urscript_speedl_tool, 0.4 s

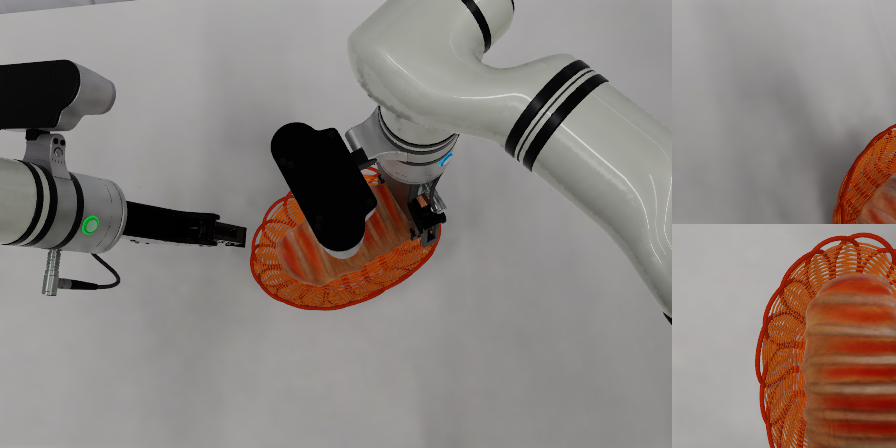R 62 694 319, 2 99 12, -47 -10 88, 51. L -108 690 284, 51 83 23, 85 -47 -22, 33. Camera 779, 0 92 39, 100 0 0

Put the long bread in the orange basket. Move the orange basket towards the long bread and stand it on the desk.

speedl(in_tool([0.002, -0.001, 0.030, 0.00, 0.00, 0.00]), a=5) # right
rq_move(210) # right
speedl(in_tool([0.001, -0.058, -0.109, 0.00, 0.00, 0.00]), a=5) # left
rq_move(116) # left
